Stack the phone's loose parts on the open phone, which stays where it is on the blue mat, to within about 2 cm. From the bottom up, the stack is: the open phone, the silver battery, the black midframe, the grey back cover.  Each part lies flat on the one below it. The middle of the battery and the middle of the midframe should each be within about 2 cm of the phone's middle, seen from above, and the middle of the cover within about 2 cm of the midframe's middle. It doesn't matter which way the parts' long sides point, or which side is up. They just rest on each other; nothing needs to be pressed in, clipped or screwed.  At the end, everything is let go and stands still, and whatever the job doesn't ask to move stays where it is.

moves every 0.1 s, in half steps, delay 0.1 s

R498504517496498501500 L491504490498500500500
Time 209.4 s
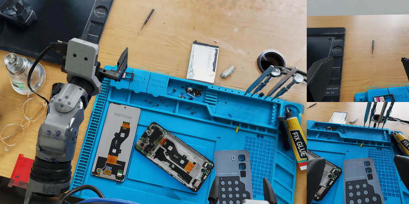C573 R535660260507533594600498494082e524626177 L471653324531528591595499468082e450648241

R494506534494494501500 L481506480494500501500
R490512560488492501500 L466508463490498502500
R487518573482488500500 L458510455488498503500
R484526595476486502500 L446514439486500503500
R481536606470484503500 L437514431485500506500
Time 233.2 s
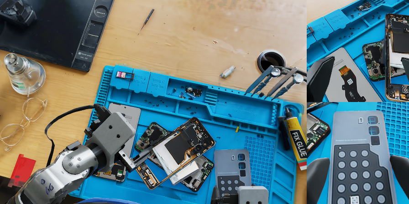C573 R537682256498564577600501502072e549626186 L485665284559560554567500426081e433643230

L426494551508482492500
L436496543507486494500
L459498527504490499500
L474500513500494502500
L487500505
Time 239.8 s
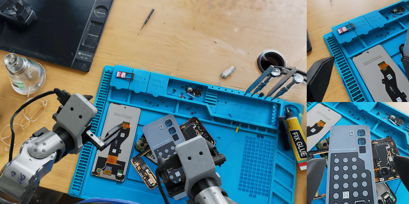C573 R510668274469563571592500540081e555638215 L471664293555555562575500434081e428640227

R600490504512528505500
R597484515517528504500
R583488519515522502500
R572492515511518501500
R544494512508510500500e510476489
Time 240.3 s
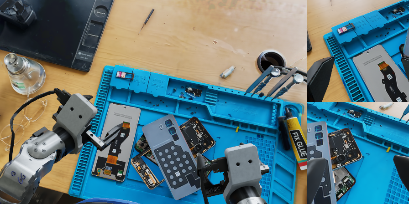C573 R529666273481558579597502522081e561628203 L471664293555555562575500434081e428640227

R526498506503506497500
R511500501
R505504497
R505504497
R503504497
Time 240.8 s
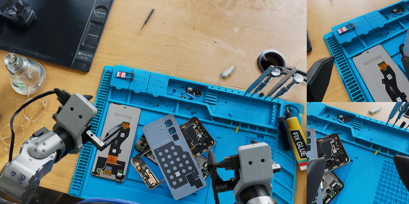C573 R533665275484555582598501519081e562625202 L471664293555555562575500434081e428640227

R503504497
R503504497
R501504498
R502502500
hold
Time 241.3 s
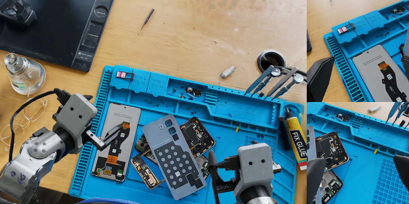C573 R533666274484556581598500519081e562625202 L471664293555555562575500434081e428640227

hold
hold
hold
hold
hold
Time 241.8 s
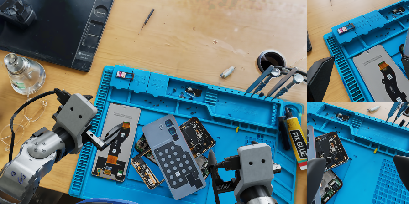C573 R533666274484556581598500519081e562625202 L471664293555555562575500434081e428640227

hold
hold
hold
hold
hold
